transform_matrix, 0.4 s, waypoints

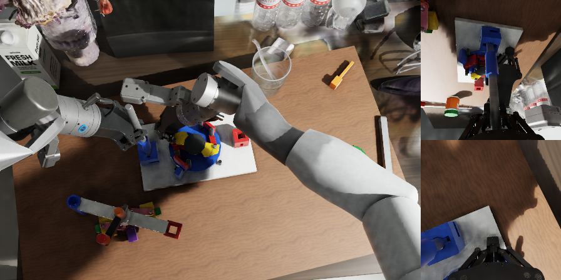R 539 52 85, 20 47 -86, 93 -38 0, 0. L 482 81 244, 9 -51 -86, 98 19 0, 14. Camera 169 19 1042, 31 -7 -95, -23 -97 0
right matrix: 0.325 0.925 0.195 0.539 0.796 -0.379 0.472 0.052 0.511 0.002 -0.860 0.085; gripper: 0.000
left matrix: -0.163 0.982 0.092 0.482 0.842 0.187 -0.505 0.081 -0.514 -0.005 -0.858 0.244; gripper: 0.014

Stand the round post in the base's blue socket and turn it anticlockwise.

left matrix: -0.163 0.982 0.091 0.482 0.844 0.187 -0.502 0.081 -0.510 -0.005 -0.860 0.234; gripper: 0.000
